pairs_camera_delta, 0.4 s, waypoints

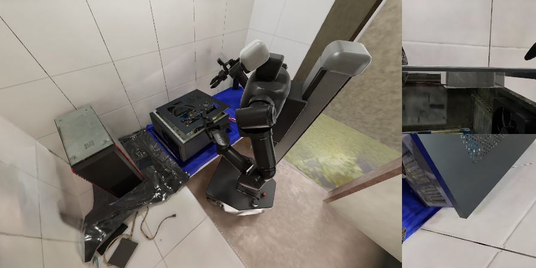R 91 -438 1285, -70 48 52, -3 -75 66, 54. L 6 -155 1059, -35 -64 68, 7 71 70, 5. Camera 944, 1 -65 -76

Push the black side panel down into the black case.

R: position x=-106 y=+19 z=-19 rotation rx=+1.5 ry=+2.0 rz=-11.4 grip=-41 | L: position x=-11 y=+12 z=+0 rotation rx=-1.3 ry=-0.3 rz=-0.6 grip=-5
